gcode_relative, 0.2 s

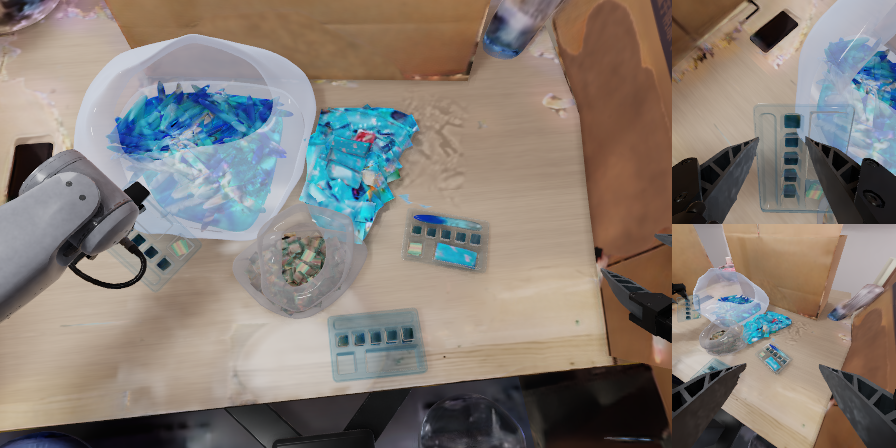R 251 -394 330, 74 31 -59, 40 -92 2, 82. L 428 280 150, 29 27 -92, 71 -70 2, 54. Camera 94 -31 848, 41 -4 -91, -10 -99 0

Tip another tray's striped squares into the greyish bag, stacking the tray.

T2 G91 G1 X9.5 Y-20.2 Z14.6 A2.9 B-3.5 C-6.8 S49.2
